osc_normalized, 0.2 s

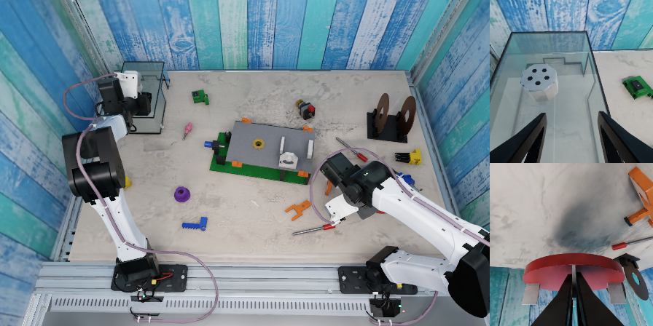R 194 -274 117, 35 -40 -85, 86 49 12, 3. L 545 390 117, 86 -8 -51, -7 -100 4, 49. Camera -177 29 949, 49 2 -87, 2 -100 -2

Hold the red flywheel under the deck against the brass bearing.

[0.120, 0.158, 0.167, 0.064, -0.178, 0.062, 1.00, -0.056, -0.225, 0.173, -0.024, 0.065, -0.156, -0.09]
